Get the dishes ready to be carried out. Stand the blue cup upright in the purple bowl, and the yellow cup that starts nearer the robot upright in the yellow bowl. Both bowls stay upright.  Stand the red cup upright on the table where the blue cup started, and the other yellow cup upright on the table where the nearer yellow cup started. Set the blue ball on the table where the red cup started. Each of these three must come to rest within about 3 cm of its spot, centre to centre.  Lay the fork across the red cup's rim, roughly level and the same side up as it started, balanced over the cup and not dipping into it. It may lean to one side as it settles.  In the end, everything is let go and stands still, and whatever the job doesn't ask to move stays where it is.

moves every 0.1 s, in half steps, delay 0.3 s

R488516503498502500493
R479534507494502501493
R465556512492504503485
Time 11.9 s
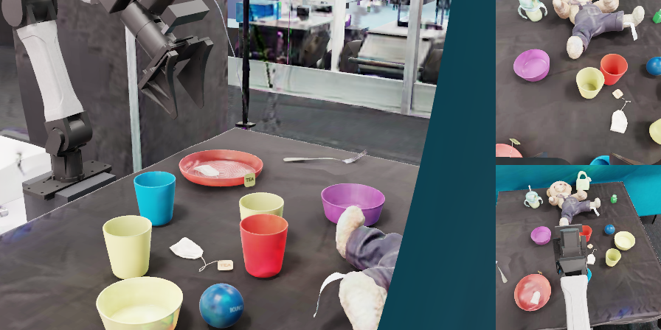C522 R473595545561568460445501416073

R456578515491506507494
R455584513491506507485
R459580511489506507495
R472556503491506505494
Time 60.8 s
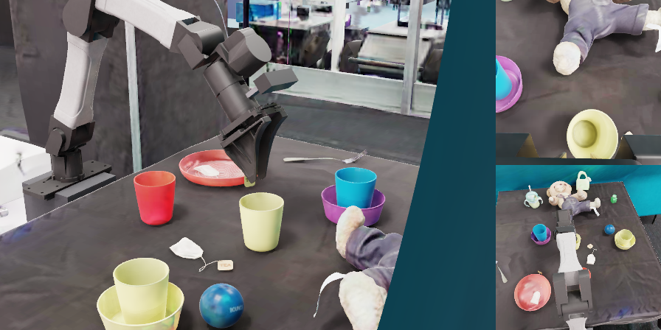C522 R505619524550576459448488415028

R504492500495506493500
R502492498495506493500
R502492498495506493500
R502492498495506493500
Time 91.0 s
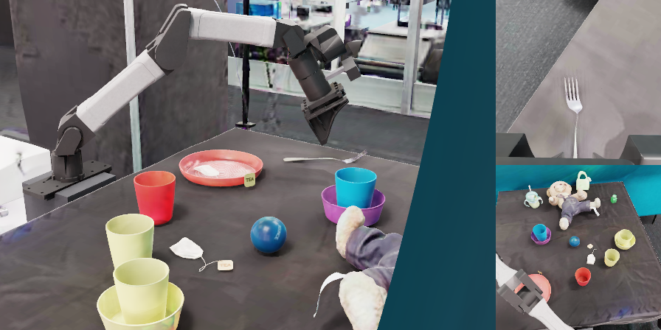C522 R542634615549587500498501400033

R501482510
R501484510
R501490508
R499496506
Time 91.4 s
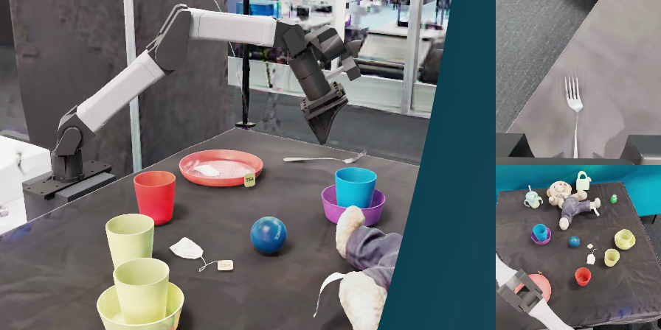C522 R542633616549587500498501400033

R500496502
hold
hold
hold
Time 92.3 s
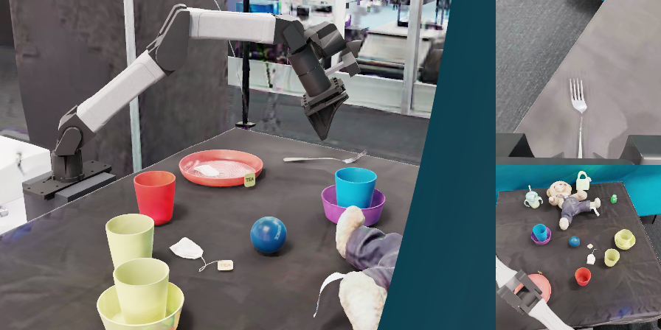C522 R542633617549587501498502400033

R496538500497494506500
R498524498497496504500
R498520498496496502500
R498524498497496504500
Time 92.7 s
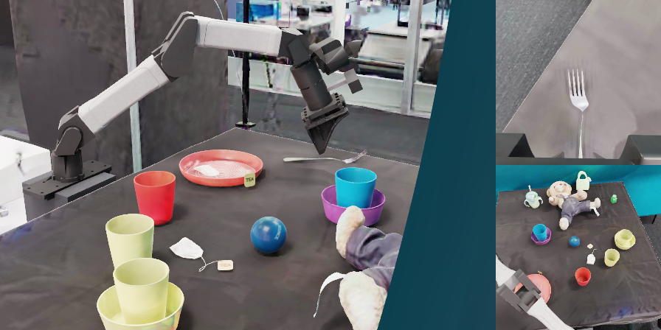C522 R541641617544590501498502400033

R498522498497496504500
R496522498497496504500
R496522498497496504493
R496518498497496504493
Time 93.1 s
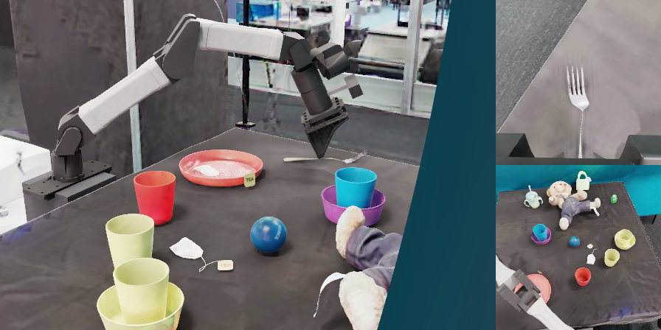C522 R541643617542591501498501400033

R496518498498496502495
R498514498498496502505
R498512498
R498512498
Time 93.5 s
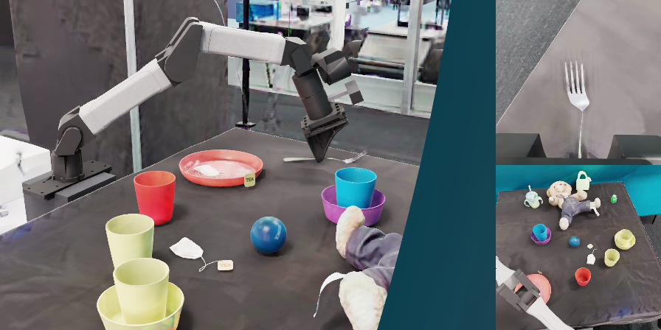C522 R540646617540592500499501400026

R498512498
R498512498
R498512498
R498512498
R498510498
R498510498
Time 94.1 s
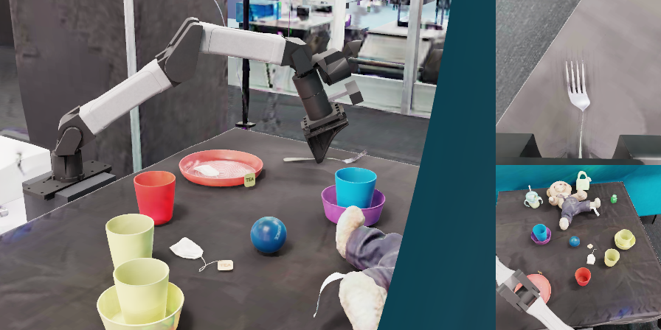C522 R540646617540592501499501400026

R498510498498498502474
R498510498498500502474
R498510500500500502487
R498510502
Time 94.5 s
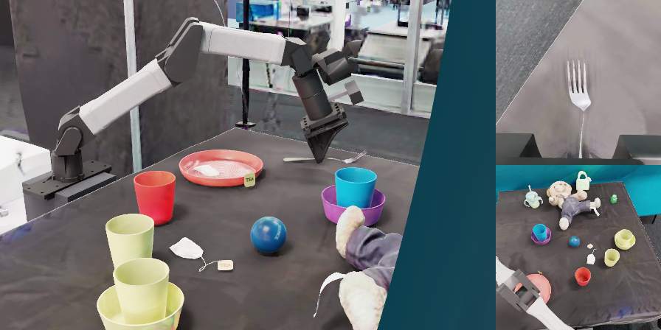C522 R540646617540592500501500400008

R498510502
R498510502
R500482502502502496497
R504456502503500490497
R508430503504500485497
R513404505506500481497
R511404505504500481497
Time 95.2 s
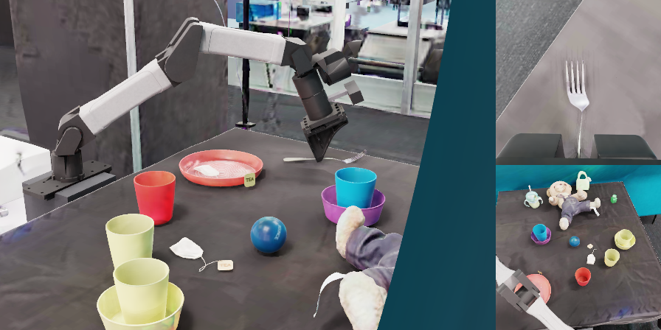C522 R540646617541591500501500400003

R510406503504500481497
R510406503504502481497
R512406503504502481497
R512406503504502481497
R512406503504502481497
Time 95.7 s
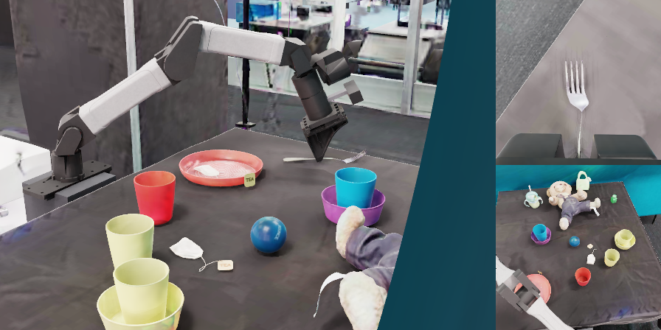C522 R540646617541591500501500400003

R512408503504502481497
R510418503504500483497
R508438501503500488497
R504468502501500494497
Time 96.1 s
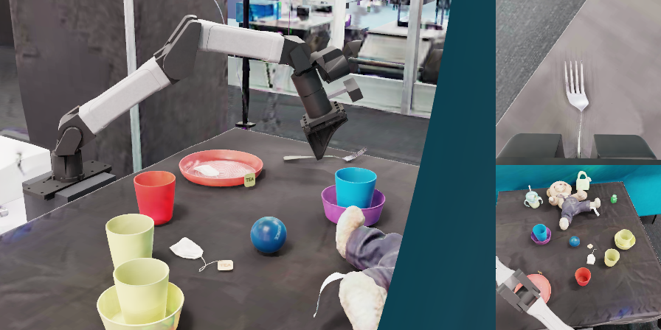C522 R541642617543590501501501400003

hold
R500510500
R500510500
R500510500
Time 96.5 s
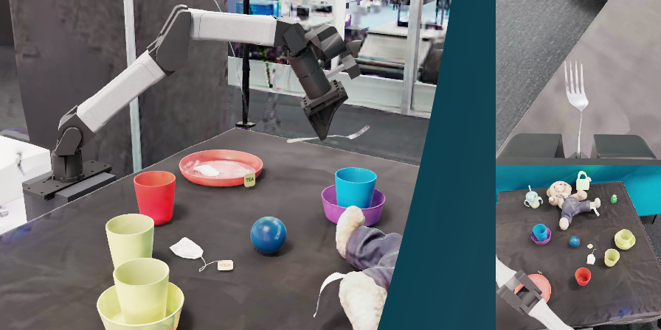C522 R542633617549587502501502400003

R500510500
R500512500
R500512500
R500512500
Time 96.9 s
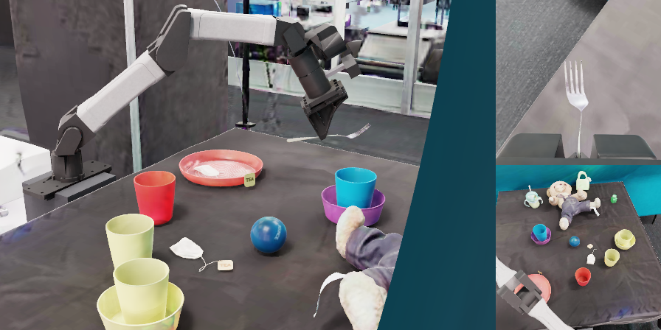C522 R542633617549587502501502400003

R500514500
R500514500
R500514500
R498512500
R498510500
R498506500
R498504500
R498504500
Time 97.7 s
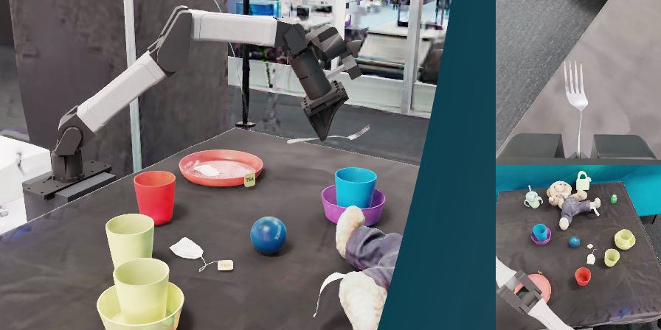C522 R542633617549587502501502400003

R482498484500506502497
R464492468500512502497
R446482450500518502497
R450444439501520492497
R470408433503524477497
R481396428502526470497
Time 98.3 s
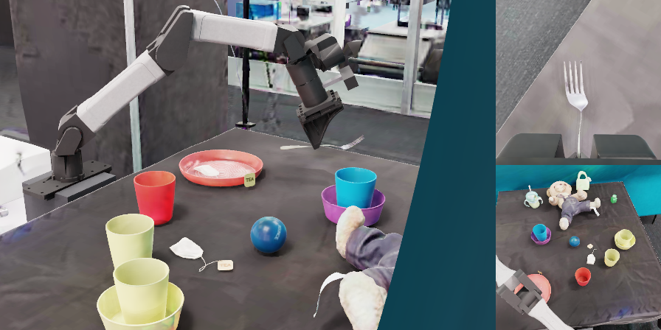C522 R533642616538593500499500400003

R479406428501526472497
R472424431499526476497
R463440430498526482497
R459444426496526484497
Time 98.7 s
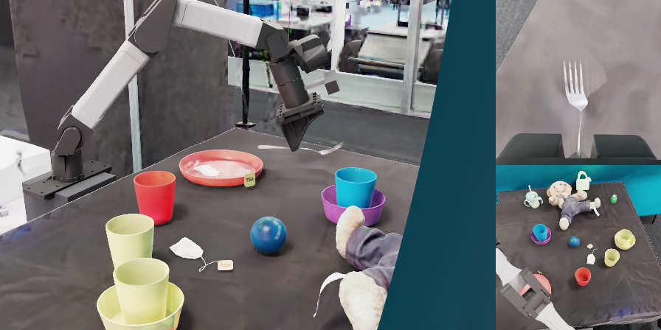C522 R524634607538592498489502401003

R459442424496526484497
R459438424496528482497
R455438425494528483497
R453440425494526483497
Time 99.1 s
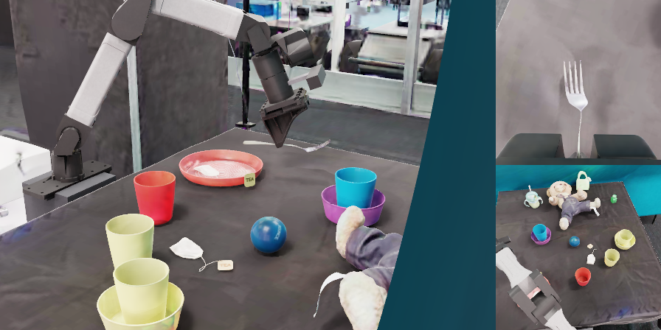C522 R514631598537593494478502402003

R451444425494526485497
R447448426494526487497
R443452424495526489497
R437454427493526493497
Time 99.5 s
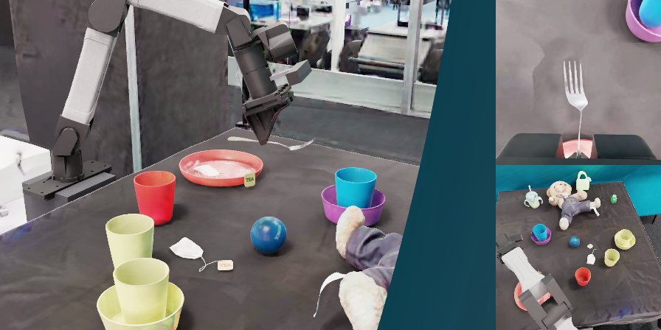C522 R506625589538592490467503406003

R433458427493526495497
R427462428494526497497
R419468429494526499497
R415472430494526501497
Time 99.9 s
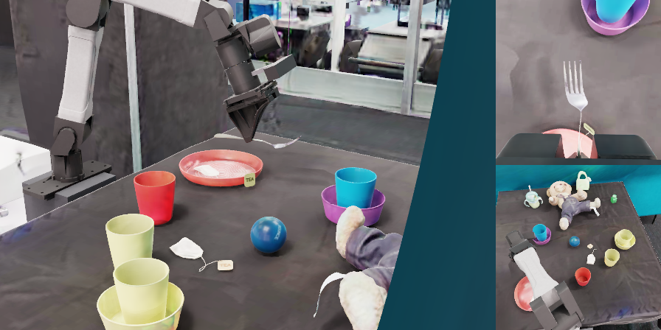C522 R499620579539591485456504410003

R415476430494524501497
R413480432494524501497
R413484432494522501497
R414486436494520503497
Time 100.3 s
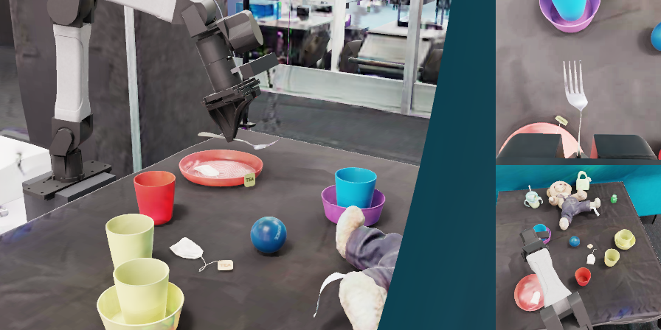C522 R489617569536591480445504417003

R416486437494518503497
R416488439494516503497
R415492442496516502497
R415492444496516502497
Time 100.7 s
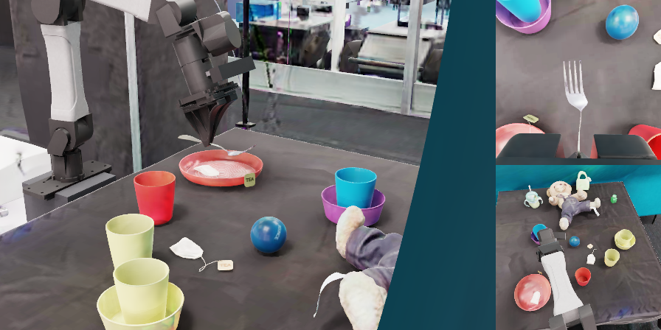C522 R478616559532591475434503425003

R417492445496516500497
R422492451498514500497
R440492471498508500497
R449504478498504500497
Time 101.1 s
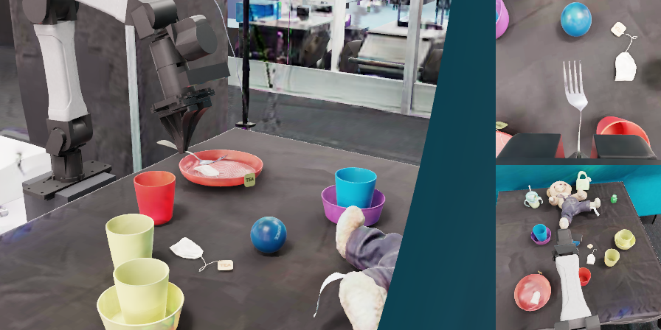C522 R467616548527592471425501434003

R454512483498504500497
R458514485
R472514483494502497497
R486512488491498493497
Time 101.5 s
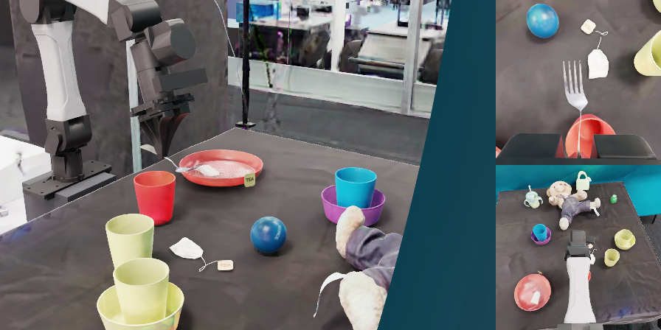C522 R459618543523593471421500439003

R497510488491496491497
R500506486489498489497
R504500483489498489497
R504500483489498489497
